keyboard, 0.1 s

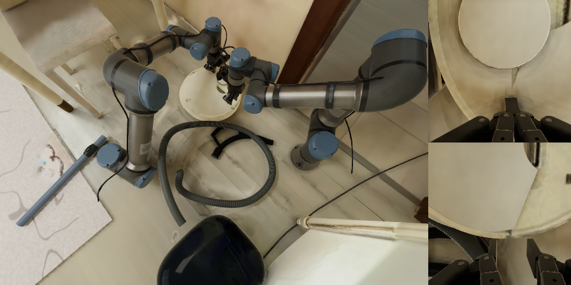R 85 889 554, -2 100 0, 73 2 68, 34. L -17 947 795, -1 100 0, -73 -1 -69, 0. Camera 1038, -1 94 34, 100 1 0

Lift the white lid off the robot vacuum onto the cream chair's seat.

L> a1 x1
